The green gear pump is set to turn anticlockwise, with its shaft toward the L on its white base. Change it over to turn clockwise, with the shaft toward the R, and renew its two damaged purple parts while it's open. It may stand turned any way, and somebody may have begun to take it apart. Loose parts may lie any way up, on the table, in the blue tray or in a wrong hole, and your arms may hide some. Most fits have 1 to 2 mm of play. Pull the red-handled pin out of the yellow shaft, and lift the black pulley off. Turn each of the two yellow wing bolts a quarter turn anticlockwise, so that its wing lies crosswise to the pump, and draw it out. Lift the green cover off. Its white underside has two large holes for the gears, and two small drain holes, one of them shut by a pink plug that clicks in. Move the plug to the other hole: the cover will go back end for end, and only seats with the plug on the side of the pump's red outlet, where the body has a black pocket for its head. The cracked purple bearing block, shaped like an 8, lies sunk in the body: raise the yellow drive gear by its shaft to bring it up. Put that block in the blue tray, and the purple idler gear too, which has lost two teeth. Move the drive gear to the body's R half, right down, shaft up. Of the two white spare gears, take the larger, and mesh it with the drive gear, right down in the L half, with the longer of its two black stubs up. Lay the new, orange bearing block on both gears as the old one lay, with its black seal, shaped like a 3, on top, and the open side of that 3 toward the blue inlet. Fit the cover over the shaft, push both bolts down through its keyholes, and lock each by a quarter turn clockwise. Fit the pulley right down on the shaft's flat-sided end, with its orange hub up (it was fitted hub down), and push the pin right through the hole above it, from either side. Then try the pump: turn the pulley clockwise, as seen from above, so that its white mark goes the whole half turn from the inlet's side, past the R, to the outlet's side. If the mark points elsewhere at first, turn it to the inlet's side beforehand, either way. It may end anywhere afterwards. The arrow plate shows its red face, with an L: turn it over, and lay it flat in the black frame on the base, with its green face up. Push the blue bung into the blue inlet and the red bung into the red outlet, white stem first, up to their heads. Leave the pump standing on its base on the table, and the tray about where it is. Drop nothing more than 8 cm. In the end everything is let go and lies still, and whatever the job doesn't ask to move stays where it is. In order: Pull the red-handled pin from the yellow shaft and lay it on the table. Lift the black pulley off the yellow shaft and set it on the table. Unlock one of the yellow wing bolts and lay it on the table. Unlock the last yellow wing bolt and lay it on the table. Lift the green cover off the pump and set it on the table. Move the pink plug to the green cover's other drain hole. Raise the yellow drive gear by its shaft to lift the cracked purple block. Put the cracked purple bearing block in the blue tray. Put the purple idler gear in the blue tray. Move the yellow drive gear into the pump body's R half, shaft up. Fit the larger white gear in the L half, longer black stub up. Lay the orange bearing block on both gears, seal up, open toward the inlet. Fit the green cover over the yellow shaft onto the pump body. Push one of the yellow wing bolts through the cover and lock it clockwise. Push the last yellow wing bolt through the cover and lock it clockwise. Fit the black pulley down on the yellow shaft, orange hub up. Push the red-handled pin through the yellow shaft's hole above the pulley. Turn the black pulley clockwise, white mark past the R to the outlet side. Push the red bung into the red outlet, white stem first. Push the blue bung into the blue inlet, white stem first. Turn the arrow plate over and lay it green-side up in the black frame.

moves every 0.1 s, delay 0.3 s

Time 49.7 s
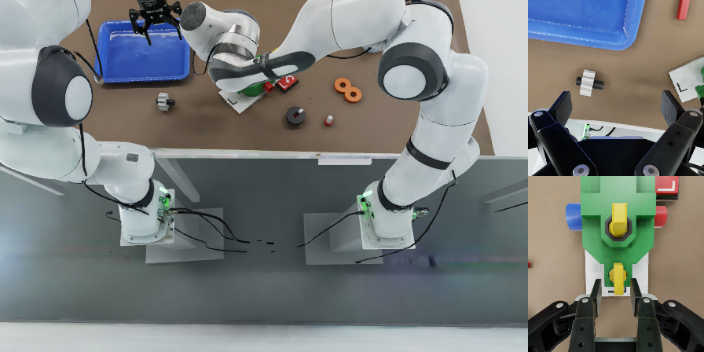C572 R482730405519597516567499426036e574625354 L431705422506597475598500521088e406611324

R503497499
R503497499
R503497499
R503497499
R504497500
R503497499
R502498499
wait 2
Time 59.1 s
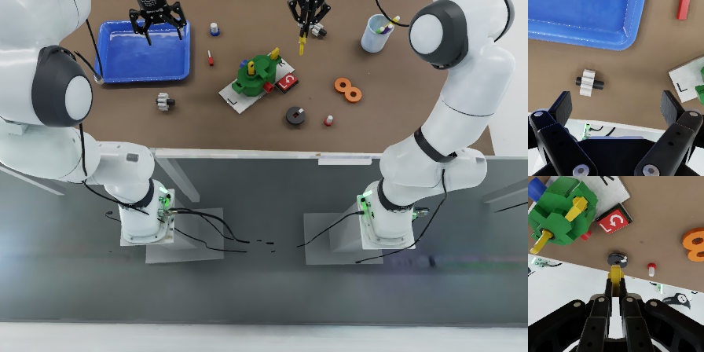C572 R536705431488577437598519505010e600629372 L431705422506597475598500521088e406611324

R524524524480512493490
R520522520482511493490
R522528522481511494490
R523533522480511493490
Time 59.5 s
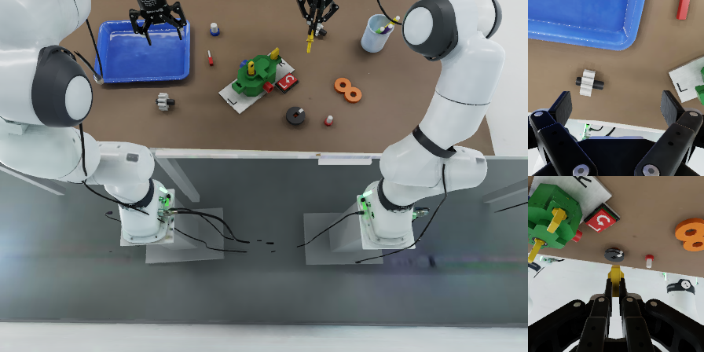C572 R543708435485568428599516494010e602637380 L431705422506597475598500521088e406611324

R521532520482510493490
R520539520482510493490
R518545518483509493490
R518549517483509492490
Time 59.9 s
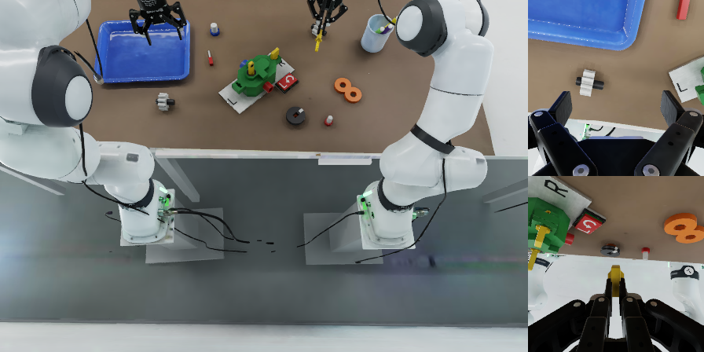C572 R552714440478555419598511481010e604651390 L431705422506597475598500521088e406611324

R512553513487507493490
R507552509490505493490
R502547504493502494490
R499539500495501493490
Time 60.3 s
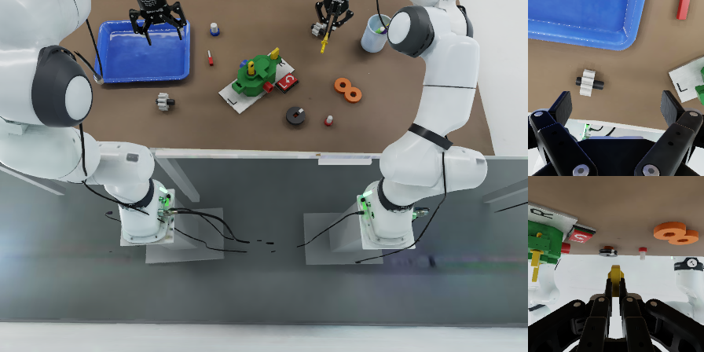C572 R558724445472544415596506472010e606665396 L431705422506597475598500521088e406611324

R498533499496500493490
R498530498497499493490
R498527498498499492490
R499527498498499492490
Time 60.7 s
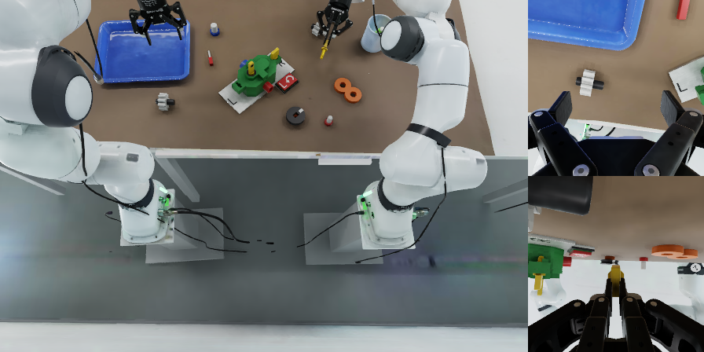C572 R559733446469541414595506469010e606675399 L431705422506597475598500521088e406611324

R500528498498499492490
R500527498498499493490
R500529498498499493490
R500530498499499493490
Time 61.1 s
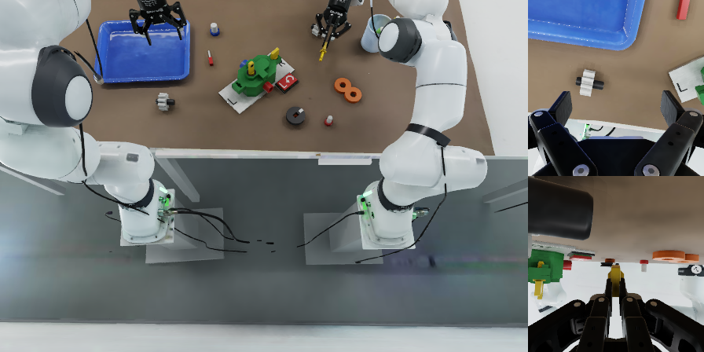C572 R559735446469540414595506469010e606677400 L431705422506597475598500521088e406611324

R500529498499499493490
R500528498499499493490
R500525498499498493490
R500524498499498493490
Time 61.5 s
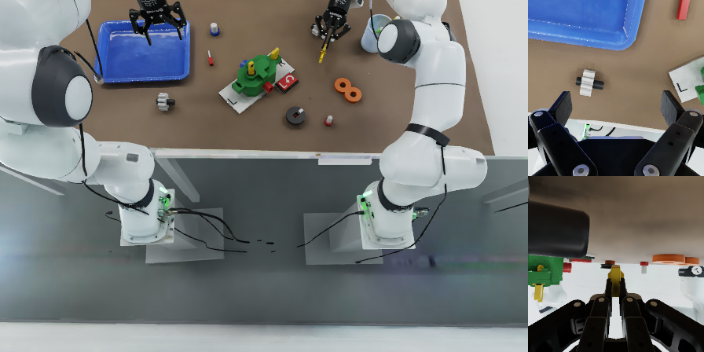C572 R559738446469540414595505468010e606678400 L431705422506597475598500521088e406611324

R500523498499498493490
R500523498499498493490
R501522497499498493490
R501519498499498493490
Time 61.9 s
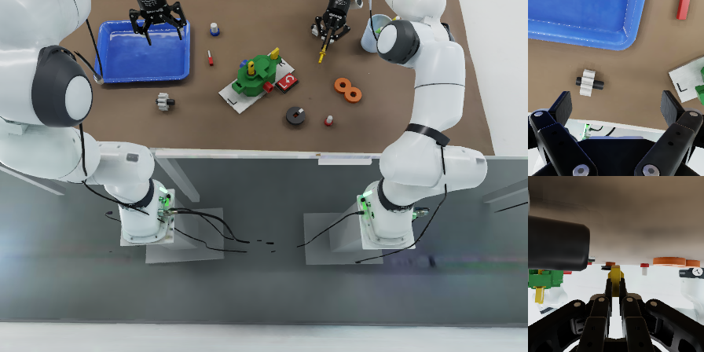C572 R558739446469540414595505468010e605679400 L431705422506597475598500521088e406611324

R502515499499498494490
R503513500500499494490
R504511499500499494490e495509501
R504511498499499494490
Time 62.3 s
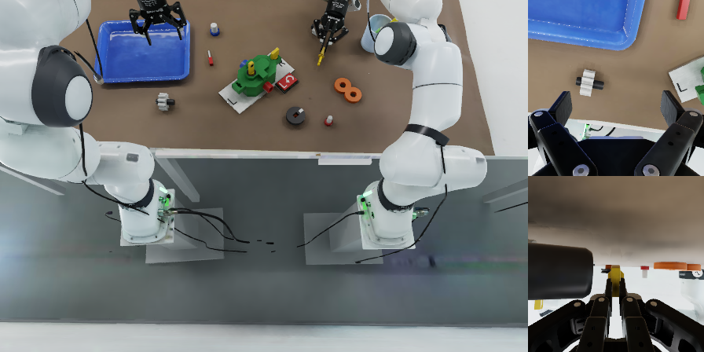C572 R557741446470540413595504469010e604681400 L431705422506597475598500521088e406611324

R504511498499499494490
R504511498499499494490
R504511498499499494490
R504511498499499494490
R503510498499499495490
R501507498499499497490
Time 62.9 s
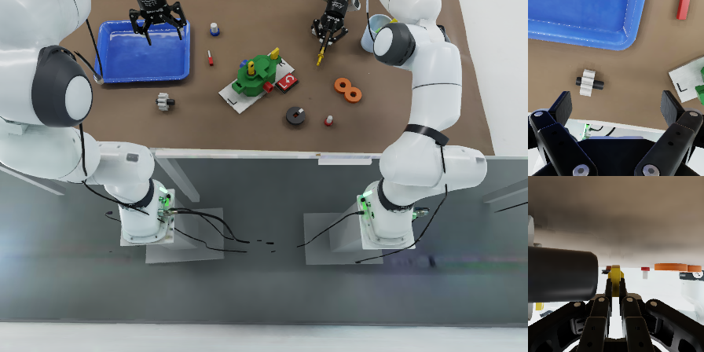C572 R558742446470540413595503469010e604682400 L431705422506597475598500521088e406611324

R501504499
hold
hold
hold
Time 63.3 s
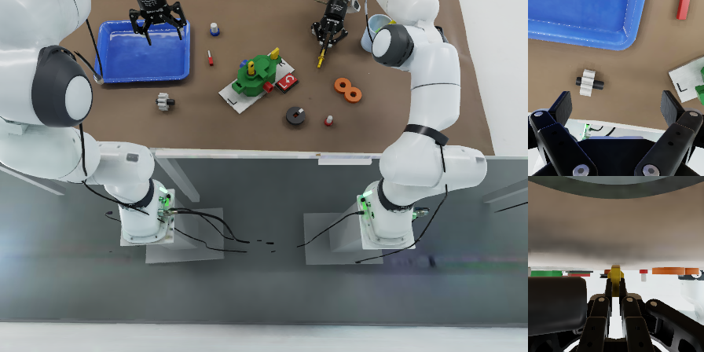C572 R558744446472540413595500469010e604683400 L431705422506597475598500521088e406611324

hold
R501501500500499499538
R500501500500499499538
R500501500500500499538
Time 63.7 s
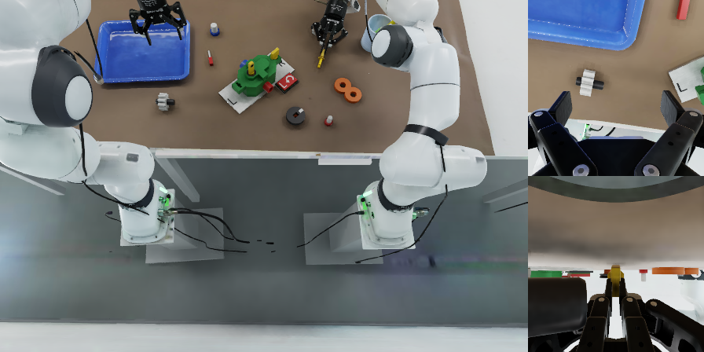C572 R558744446472540413595500469010e603683400 L431705422506597475598500521088e406611324

R500500500500500500528e500498500
R500499500500500500515
hold
hold
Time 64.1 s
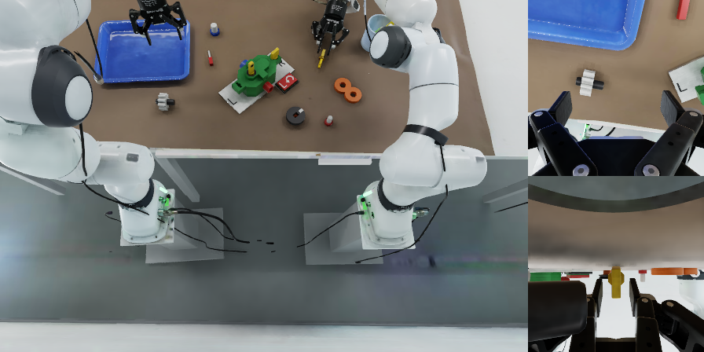C572 R558744446473541413595499470040e603684400 L431705422506597475598500521088e406611324

R499498499
R499498499
hold
hold
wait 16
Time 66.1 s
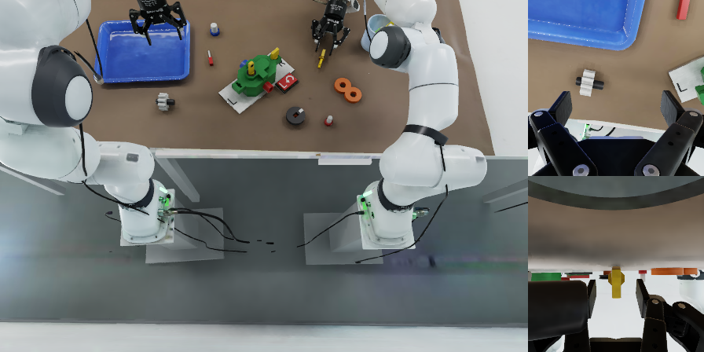C572 R558744446473541413595499470048e603684400 L431705422506597475598500521088e406611324

hold
hold
hold
hold
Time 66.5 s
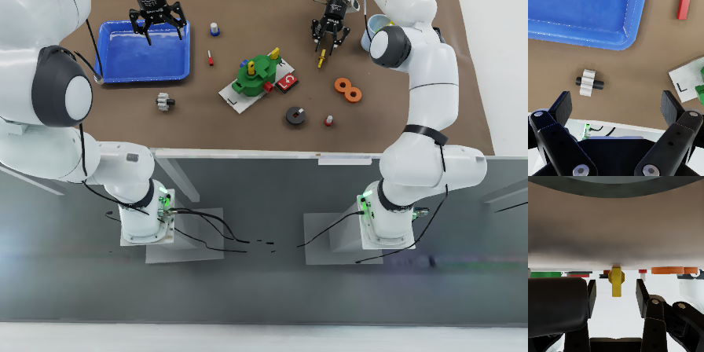C572 R558744446473541413595499470048e603684400 L431705422506597475598500521088e406611324

hold
R500497501 L504500500501502500460
R501492501 L508501501502503500460
R501483501 L519502502504508499460
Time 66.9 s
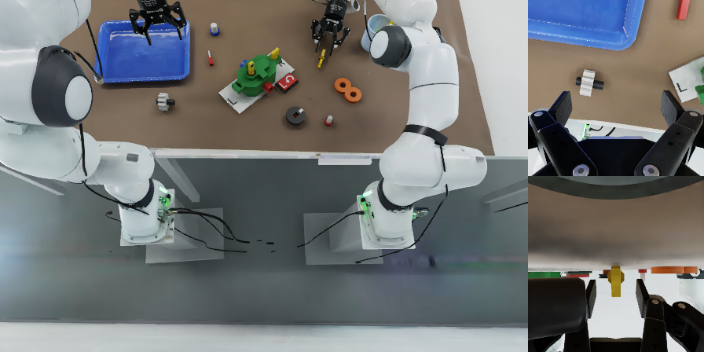C572 R558744445473540413595499470048e603683400 L431705422506597475598500521088e406611324

R501474500 L529503504506511499466
R505465498503500499500 L540504505508516498483
R509459496505500498500 L546505505509519497490
R510462494506501497500 L540505505508517496500
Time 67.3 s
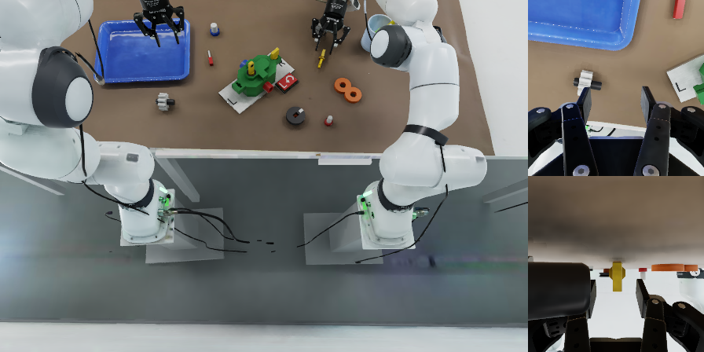C572 R558741446473541413595500470048e603680400 L435705423505597477599499517046e407611323

R514466491510501496500 L540505505508518496500
R519472488514501495500 L540505506509519496500
R520480486515500495500 L538505506508517496500
R525480483517499494500 L542506506508518496500
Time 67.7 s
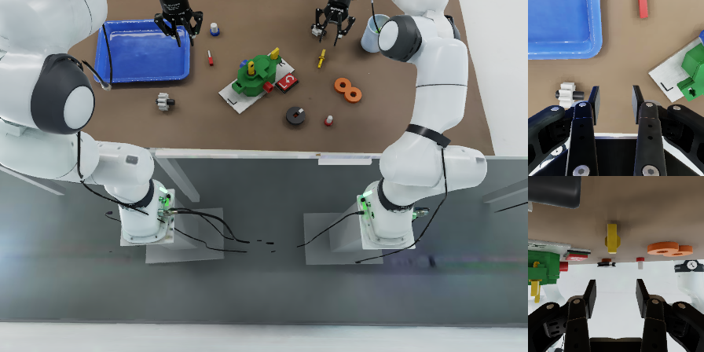C572 R560730446473545415595499470048e605670398 L447706424503599484600498503036e408611323

R527481481519498493500 L544506506508519495500
R525484483518498493500 L541506507507518496500
R526483483519498492500 L543507508507518496500
R527482484520498492500 L546509509507519496500
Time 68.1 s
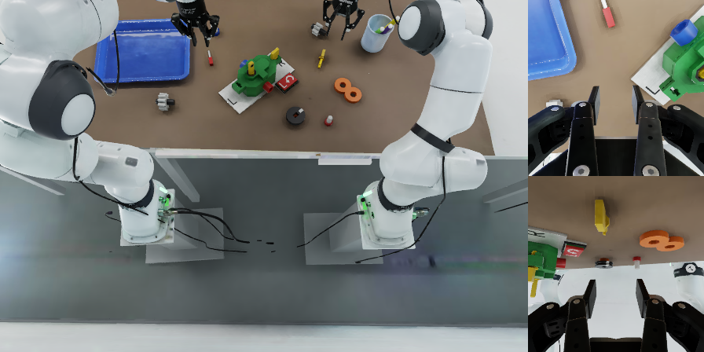C572 R565721443473559424595501468048e609647388 L460707424504600493599495485036e409611322

R525484487519498493500 L543510510506518496500
R525482487520498493500 L545512511506519496500
R525480488520498492500 L547513513507520497500
R523482491519497492500 L544512513506518497500
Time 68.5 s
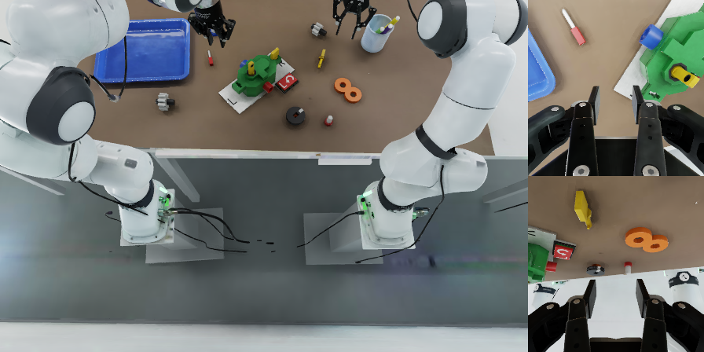C572 R572715439477572434595501467048e610631374 L472707424506600501595494469036e410611322

R521482492518497493500 L546512513507519497500
R518484495517497493500 L549511515507520498500
R516487498514497494500 L545509515507519498500
R513490500512497495500 L548509515507519498500
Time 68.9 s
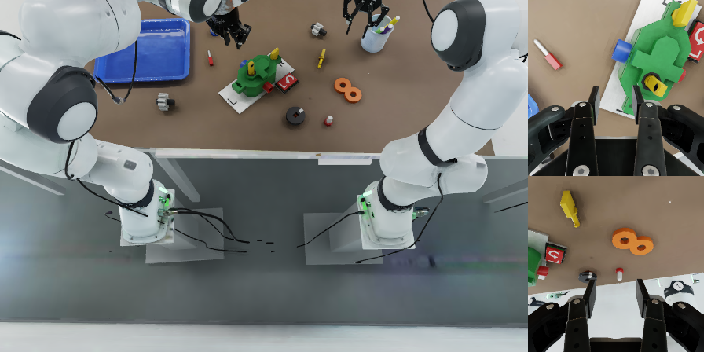C572 R577710435480581445594501467048e609620360 L483709425510599507589494456036e411612324

R510493503509497496500 L547509516506518498500
R508495506508497496500 L545509516506517498500
R506496508507497497500 L535508515504513498500
R504497509506497497500 L529511514502511498500
